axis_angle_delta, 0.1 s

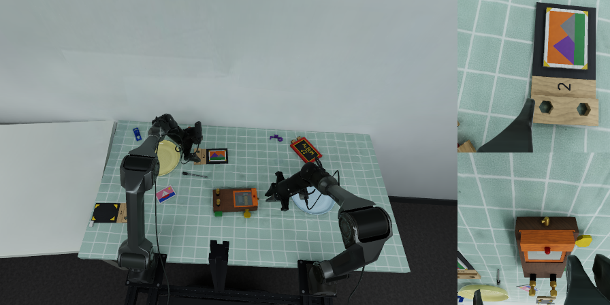R 249 -125 97, -5 49 -87, -99 -10 0, 16. L 459 174 55, 4 -48 -87, -99 -14 4, 86. Camera -141 30 1025, 53 1 -85, 6 -100 3

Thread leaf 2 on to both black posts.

right position: -0.2 0.1 -0.1; rotation: 0.27 0.89 0.36 0.5; gripper: 1.6
left position: 0.2 0.4 -0.2; rotation: -0.27 -0.36 -0.89 1.8; gripper: 8.7
